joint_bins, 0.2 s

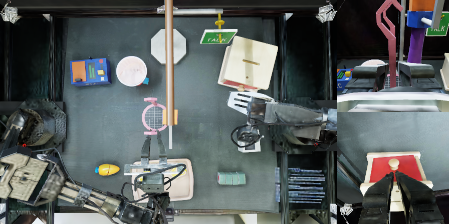R joints -10 -19 43 -15 66 -79, 94 -253 125, 23 -5 -97, 24 97 0, 0. L joints -28 33 -13 72 114 -115, -15 36 245, 99 1 -14, 1 -100 -1, 9. Camera 19 -3 861, 4 0 -100, 0 -100 0

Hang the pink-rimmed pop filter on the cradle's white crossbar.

124 128 119 131 137 131 55 128 131 123 129 128 130 0
